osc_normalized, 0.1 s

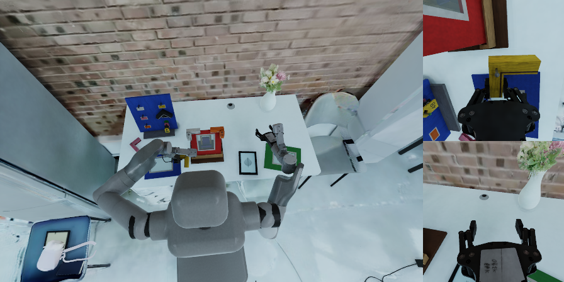R 465 -343 220, 94 21 -28, 22 -98 1, 70. L 403 128 81, 23 -22 -95, -96 8 -26, 22. Camera -121 -28 1220, 47 -2 -88, -7 -100 -1

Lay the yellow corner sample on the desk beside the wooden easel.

[0.000, 0.000, 0.000, 0.000, 0.000, 0.000, -1.00, -0.090, -0.064, -0.064, 0.086, 0.097, -0.048, 1.00]
